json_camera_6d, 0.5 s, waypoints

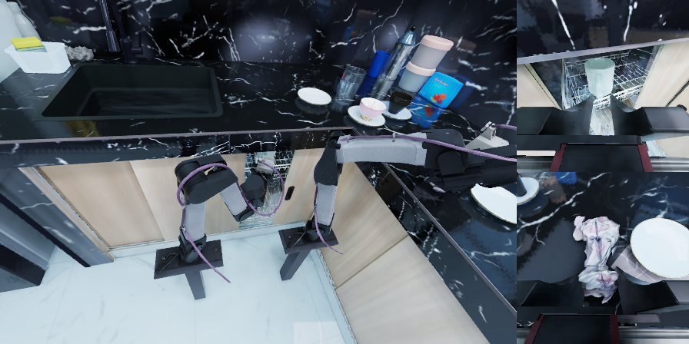R 530 16 611, 67 -11 74, 62 64 -46, 55. L 23 -27 866, 19 -80 57, 98 21 -3, 33. Camera 416, 11 -68 -72
{"right": {"position": [0.530, 0.016, 0.611], "rotation": [0.416, -0.763, -0.494, 0.617, 0.636, -0.463], "gripper": 0.055}, "left": {"position": [0.023, -0.027, 0.866], "rotation": [0.098, -0.560, -0.823, 0.977, 0.210, -0.026], "gripper": 0.033}}

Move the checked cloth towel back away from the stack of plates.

{"right": {"position": [0.516, -0.019, 0.635], "rotation": [0.336, -0.822, -0.460, 0.776, 0.519, -0.359], "gripper": 0.051}, "left": {"position": [0.023, -0.027, 0.866], "rotation": [0.098, -0.560, -0.823, 0.977, 0.210, -0.027], "gripper": 0.034}}
